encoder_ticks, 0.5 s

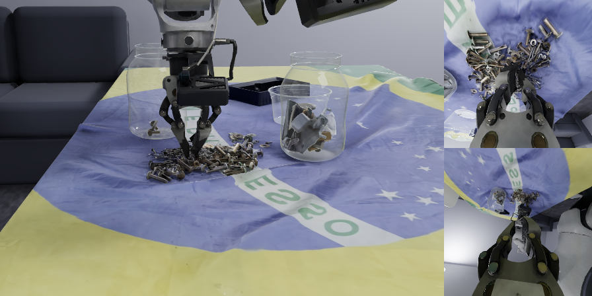R joints 45 -44 -69 -83 123 44 36, 447 -256 243, 4 61 -79, -95 -22 -21, 14. L joints 24 -74 0 -75 38 -25 -60, 382 15 20, 1 -17 -99, -100 -3 0, 0. Camera 371 -774 266, 7 95 -29, 100 -7 0
2556,1549,1261,1100,3452,2551,2454,14,2322,1207,2050,1196,2477,1767,1368,0

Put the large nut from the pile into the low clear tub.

2556,1549,1261,1100,3452,2551,2454,15,2327,1205,2053,1201,2483,1767,1376,0
